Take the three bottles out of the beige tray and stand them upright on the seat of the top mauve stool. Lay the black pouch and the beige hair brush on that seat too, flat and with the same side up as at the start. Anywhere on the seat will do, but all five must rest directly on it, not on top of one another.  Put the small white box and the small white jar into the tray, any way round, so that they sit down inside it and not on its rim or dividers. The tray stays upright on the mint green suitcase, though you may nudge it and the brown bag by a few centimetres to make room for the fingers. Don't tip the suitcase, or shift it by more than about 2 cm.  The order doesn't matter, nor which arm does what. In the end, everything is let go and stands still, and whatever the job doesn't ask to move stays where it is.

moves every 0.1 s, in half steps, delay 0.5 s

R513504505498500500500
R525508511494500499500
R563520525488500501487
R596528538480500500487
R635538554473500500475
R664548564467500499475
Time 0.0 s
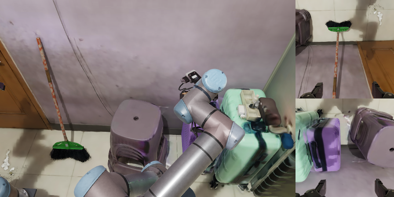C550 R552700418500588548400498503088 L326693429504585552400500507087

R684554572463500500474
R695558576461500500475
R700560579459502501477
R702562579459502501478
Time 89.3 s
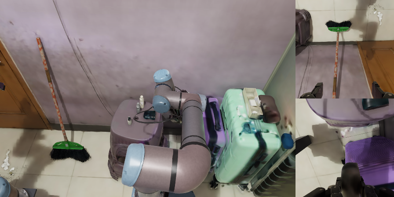C550 R537755427533594491526500597033 L326693429504585552400500507087

R373584508
R413592505
R447584503
R472572502
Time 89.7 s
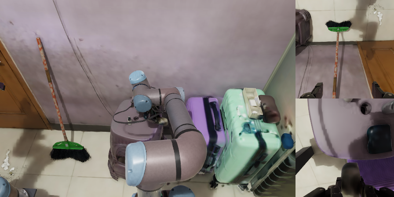C550 R506760430533594491526500597033 L326693429504585552400500507087

R485554499
R494540499
R498526498
R500516498
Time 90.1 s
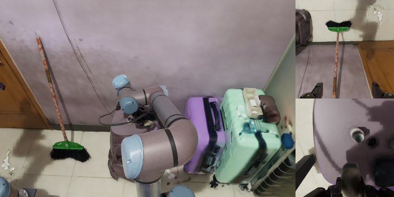C550 R491769431533594492526500597033 L326693429504585552400500507087

R500512498
R500508498
R500506498
R500506500
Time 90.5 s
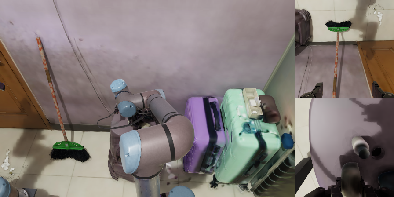C550 R489775431533594491526500597033 L326693429504585552400500507087

R502506500
R502504500
R502504500
hold
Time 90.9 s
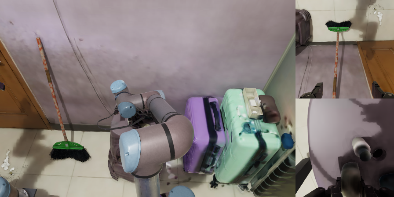C550 R489776431533594491526500597033 L326693429504585552400500507087

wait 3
R500502500500500500515
R500502500500500500515
R500500500500500500515
R500500500500500500515
R500486500500500500511
R500474500
R504434499
R506396501
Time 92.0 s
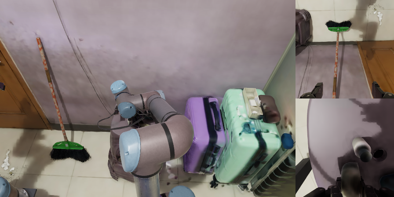C550 R489776431533594491526500597035 L326693429504585552400500507087

R515360501
R518334500
R520342500
R518356500
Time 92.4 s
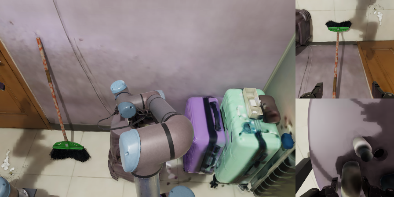C550 R489775431533594491526500597048 L326693429504585552400500507087

R514388499
R512416499
R508442498
R506462499
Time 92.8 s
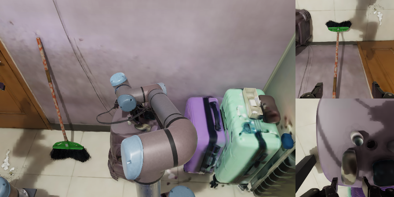C550 R491759431533594491526500597048 L326693429504585552400500507087

R504476499
R502484502
R500490502
R500492502
